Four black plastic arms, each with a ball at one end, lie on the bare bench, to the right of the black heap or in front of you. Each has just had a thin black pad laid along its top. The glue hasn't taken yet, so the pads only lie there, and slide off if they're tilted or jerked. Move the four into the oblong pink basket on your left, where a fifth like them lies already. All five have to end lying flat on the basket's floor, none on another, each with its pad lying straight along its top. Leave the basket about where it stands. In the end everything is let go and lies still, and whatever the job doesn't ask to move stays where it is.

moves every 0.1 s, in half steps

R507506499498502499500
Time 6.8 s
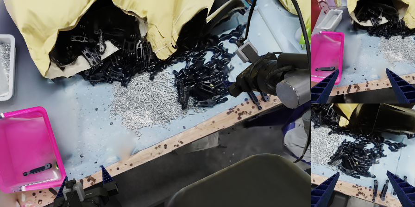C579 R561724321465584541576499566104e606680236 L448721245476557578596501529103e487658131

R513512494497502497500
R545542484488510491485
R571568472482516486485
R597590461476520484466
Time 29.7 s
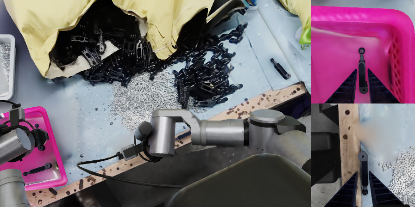C579 R492772265477597489458500591026e566679265 L396768273493597525597500526025e431668209

R501494503 L500494500
R509468504500502500500 L500468500
R518442509500506500500 L497446497
R546438529499514502500 L508424501502506501500
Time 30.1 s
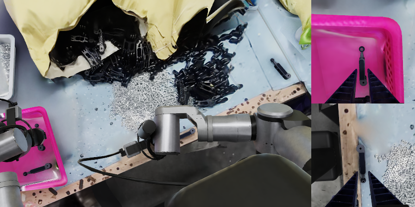C579 R496764268476597491462500592024e572678268 L396760272494597524597500525024e429667204

R571444539499522502500 L523412501502510501500
R597468554500530500500 L560428500504526501500
R601484555499532502500 L590450497504538500500
R609496561497534501500 L616480490504546500500
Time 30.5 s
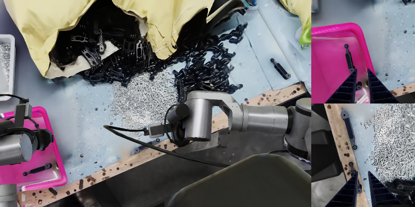C579 R516759280475597496483500598024e592674270 L410747272499596528600500505024e426667193

R605496561499534502500 L624494491506552500500
R608498563500536500500 L634500489504554500504
R609498561500534500500 L631498490504552500500
R610500563500534500506 L632502488503552497507
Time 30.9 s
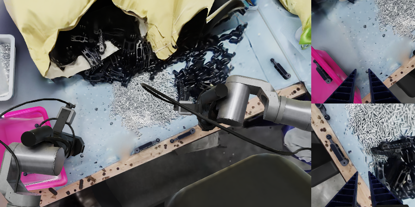C579 R539758293474597502508500600025e610667268 L437747271510595530594501467028e428669188

R610500563500534500506 L632504488503552497505
R612500564500536500506e555470475 L632514488503552497506e529526507
R614500565500536500500e547474474 L634526489503554497505e535528514
R615500563500536500505 L633538486501552496507
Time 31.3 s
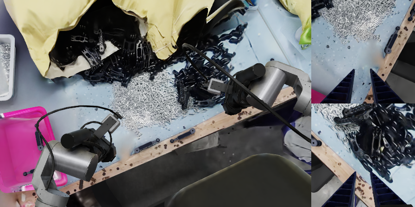C579 R562758307475596509533500594033e621661264 L465751268523594525574500433036e434674190

R616500566500536500500 L629544489501552496505
R616502566500534500505 L618546489501548496500
R618502566501534498500 L608544489501544496500
R616500566499536497500 L575534491501530498500
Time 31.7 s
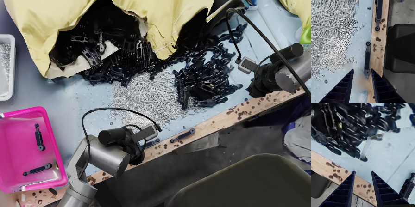C579 R585759320478597514556500583038e625655263 L489760267533593518547500412039e441678197

R616500566499536497500 L547522495501518498500
R615502568501534498500e490506509 L519510497500508500500
R613506567502534501500e481512516 L507504499
R591514553499530502500
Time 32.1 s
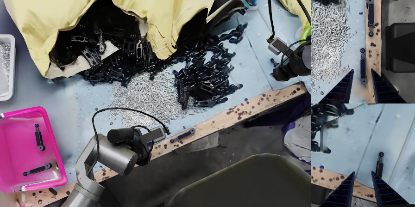C579 R609760334483597519574500567038e623656266 L493762266534593516542500409039e443679199

R577518546500526500500
R539516526500516500500
R520510510500508500500
R501504503
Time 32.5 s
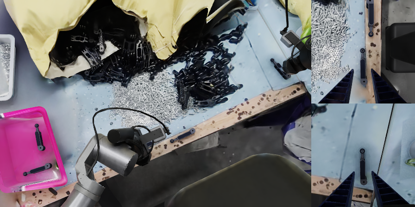C579 R617762339485597521580499560038e619657271 L493762266534593516542500409039e443679199

hold
R496500500
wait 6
R500506500 L500506500
R500512500 L500512500
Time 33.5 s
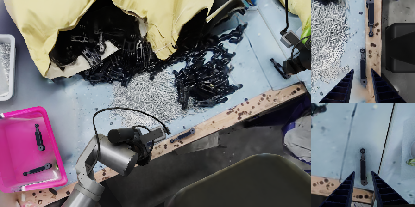C579 R617763338485597521580500560038e617658271 L493763266534593516542500409039e444679199

R499526502500500500493 L498528499500500500492
R499538502500500500493 L498542499500500500492
R501538498500502500490 L497544497498500499488
R503532499500502500493 L500538496498500499492
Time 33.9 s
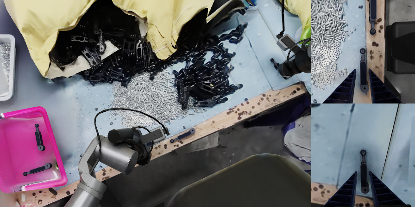C579 R616770338484597521580500560027e611661274 L493770266534593516542500409027e446680200

R502520501500502500488 L499522497499500502488
R501506503500502500491 L501510498500500500491
R503500503501500498488 L500504500500500500488
R501502503500500500492 L498502499500500500491
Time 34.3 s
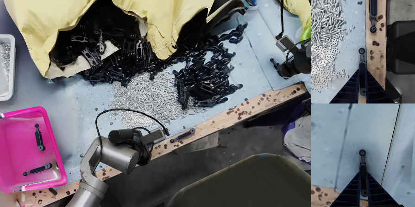C579 R616772339484597521580500560014e608662276 L493772266534593516542500409014e447681200

R500502500500500500486 L500502500500500500486
R501502498500502500486 L500502500500500500486
R501494498500498500487 L498496499500500500487
R499486497 L496488499
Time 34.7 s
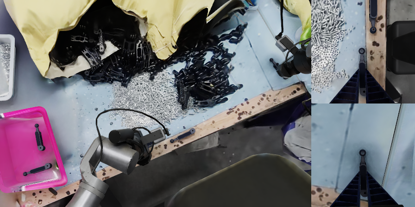C579 R616771339484596521581500559014e610661275 L493772266534593516542500409013e446681200

R485458490499494497490 L478456500500490500490
R471436480499488497490 L460430503500480500490
R434442461500474500490 L425414511502466501490
R408458444500468500490 L399406511503454499490
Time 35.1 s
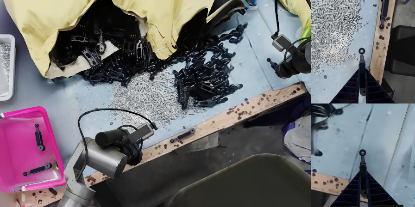C579 R607760334483597519574500567014e622657267 L481757267530593521559499419013e439677194

R391480433500464500490 L377416511503446499490
R389494432500462500490 L374428512502442501490
R386500429500464500490 L372456509500442500490
R387500431500464500490 L372480509502442501490
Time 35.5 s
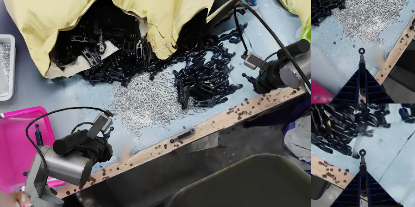C579 R584758320479597515555499584014e625656262 L455745269519593533587500451013e431672185

R384502428497464501490 L366496507499440502490
R385500432499464502490 L368498507500442500490
R384498434499464502490 L365500509500440500490
R385498432500464500490 L364502506499440502490
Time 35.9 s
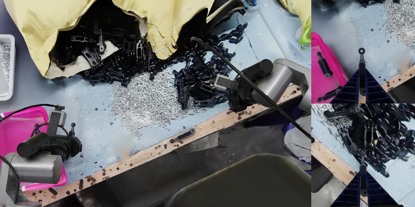C579 R561759306476597508531500595014e620662263 L427745271503593537600500494013e430671183

R384498434500464500490e450546502 L366500507499440502490
R385498432499464502490e444548501 L369498510502440501490
R386498435499466502490 L370514508502442501490
R388498436500464500490 L372530507500442500490
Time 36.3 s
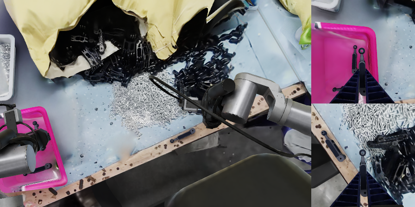C579 R537759292474597501507500600014e608671264 L400747272486593535593500537013e429670189

R386498435502464501490 L393550504498450499490
R388500436502464501490 L412562506500460500490
R390502435500464500490 L449548499501476498490
R392502437501464498490 L474526496499488497490
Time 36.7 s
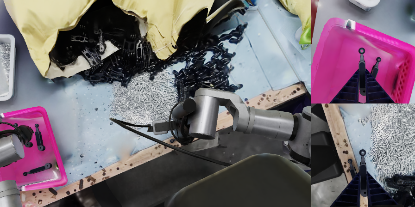C579 R513758278474596495481500598014e590677266 L385757273478593530581500558013e430670200

R395506439501466498490 L489510500
R399512440501468498490
R425518455501474498490
R445520470501480498490
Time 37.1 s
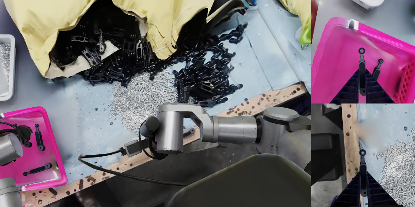C579 R494761266476596489460500592014e572679266 L384758273478593530581500559013e430670202

R475514488501490498490
R491506494
R501504503
hold
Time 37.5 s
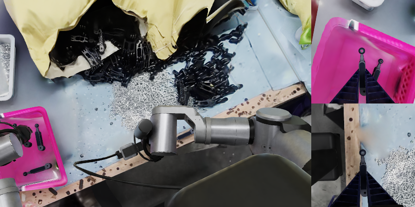C579 R492762265477597488458501591014e568679265 L384758273478593530581500559013e430670202

hold
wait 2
R500506500 L501506498
R500512500 L501512498
R502528501 L501528498
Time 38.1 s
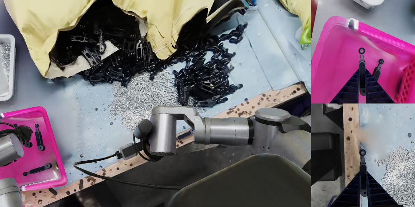C579 R491764265476596489458500591014e568679265 L384760273478593530581500559013e431670202

R502540501 L501540498
R505542498 L501542496
R505536498e493496506 L501536496
R504522500501500498504e495492513 L501520498499500502504
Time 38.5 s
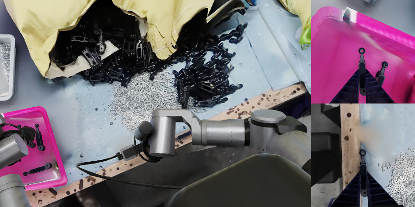C579 R491771264476596488457500590014e566679264 L384767273478593530581500559013e433670207

R504510506 L501510496
R503504503500500500514 L501504498500500500514
R504504501 L501506496
R504500501500502500506 L501500498500500500506
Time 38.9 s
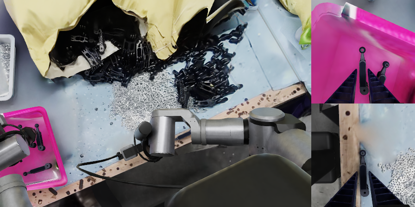C579 R491772265476596489457500590026e566679266 L384768273478593531581500559025e433670207

R506496502 L500494500
R515470506501504498500e522488526 L503468499500502500500
R525446512501508498500e538484535 L502446494
R553422528502514501500 L526424500499516502500
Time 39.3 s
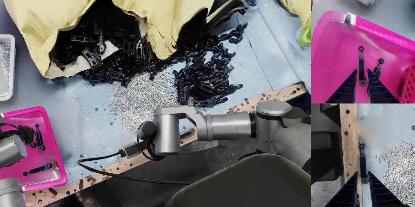C579 R496764267477597490462500592025e572676270 L386760273479593531582500557024e431671201

R578408536499524502500 L555412498499528502500
R602410547499532502500 L590430497502542501500
R605414549501534503500 L614452494502554501500
R615444552502536501511 L629480489500560500500
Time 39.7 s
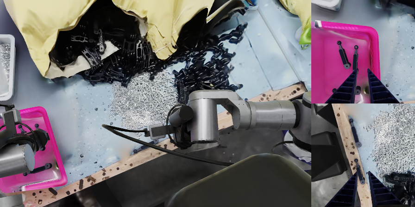C579 R514748276475597495481500598025e592672274 L402747272488593536594500533024e429671188

R613468552499536502511 L628494491500560500500
R619488552500536500516e605464464 L632502488498558499505
R618494554500536500511e597462457 L629500489499558502505
R620500550500538500516 L630502487500560500507
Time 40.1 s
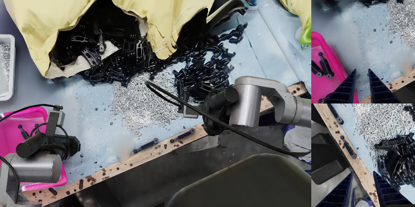C579 R541744288474596503511500599048e616662267 L433746271506593537599500484029e431672183

R620500555501538498512 L631502485498560499500
R621500553501538498516 L630510487498558499506
R623500558501538498511 L632516493500560500500
R625500554499538497516 L634532489500560500505
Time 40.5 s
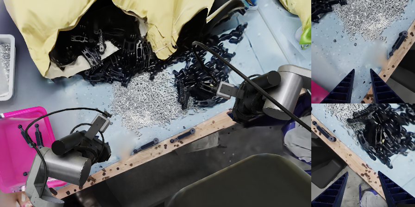C579 R565744299475596509538501593069e630650261 L460749269521593531582500443036e433674186

R624500556501538498512 L632542488500560500500e535526536
R614500550501534498508e531462471 L626548488498556499505
R607500545501530498500e520474476 L621548488498554499500
R573500533501522498500 L592540490499544502500
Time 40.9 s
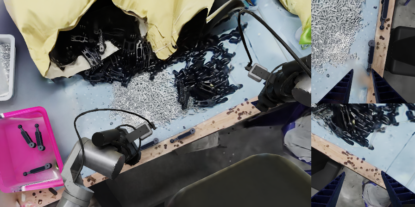C579 R586744309478596515558500582080e636643257 L486758267532593520552500415041e441678195

R548500521501514498500 L568532491499532502500
R518498509 L534518496500516500500
R512500503 L514508497
R504498501 L501504498
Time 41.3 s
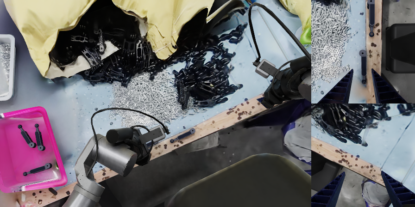C579 R590744310479596516561500579080e637641256 L493761267534593516543500410041e444680198

R504498501
R504498501
hold
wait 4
L499506497499502502500
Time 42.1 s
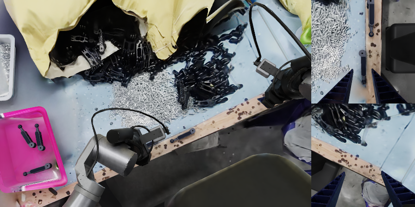C579 R591744310479596516561500579080e637641256 L493762266534593516543500410041e444680198

L498512495
L498528495500502500490
L495542496500502500490
L497544492498500499487
